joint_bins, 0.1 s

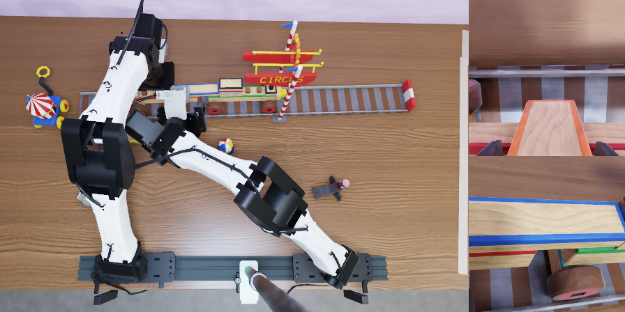R joints 56 138 112 -41 56 43, 407 115 119, 82 -27 -51, -13 -95 29, 70. L joints -7 128 108 -57 -2 -7, 482 204 98, 23 0 -97, 2 -100 0, 48. Camera 40 21 912, 28 -2 -96, 0 -100 2

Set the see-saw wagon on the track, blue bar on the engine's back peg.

128 128 128 128 128 128 187 128 128 127 129 127 127 128
